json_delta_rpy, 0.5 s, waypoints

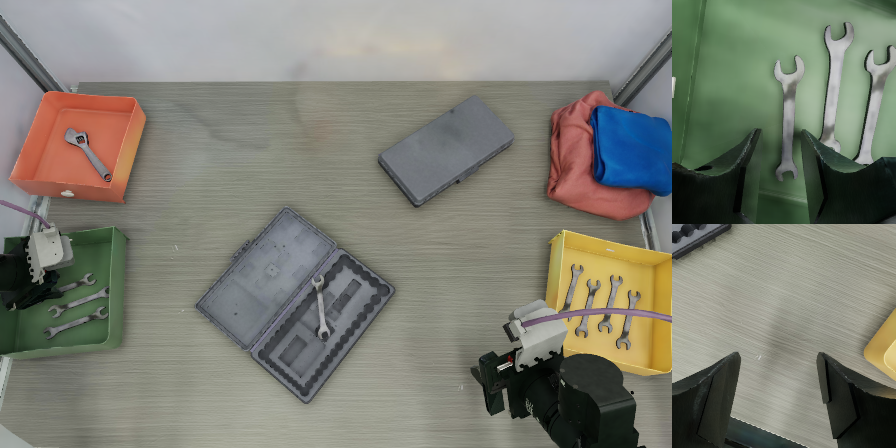R 213 -236 136, 68 29 -67, 38 -92 0, 61. L 349 483 28, 21 -48 -85, -92 -40 -1, 31. Camera 135 -7 863, 37 1 -93, 1 -100 0

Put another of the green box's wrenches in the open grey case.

{"right": {"position": {"x": 0.0, "y": 0.1, "z": -0.1}, "grip": 0.67}, "left": {"position": {"x": -3.3, "y": -6.7, "z": 2.6}, "rotation": {"roll": 0.4, "pitch": 0.3, "yaw": -0.5}, "grip": 0.33}}
